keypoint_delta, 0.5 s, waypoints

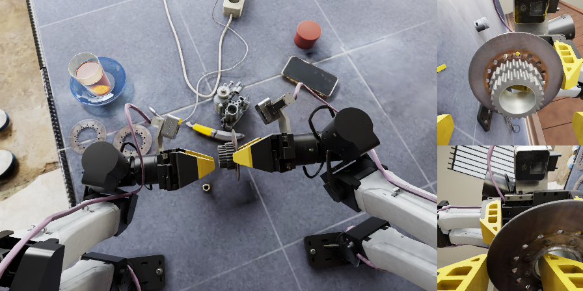R 36 489 136, -99 1 -11, -3 95 32, 38. L -20 525 131, 99 0 10, 3 -95 -32, 94. Camera 694, 0 95 30, 100 0 0

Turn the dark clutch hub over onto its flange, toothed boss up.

R499498502499538512501466488 L522496507500500503499499506
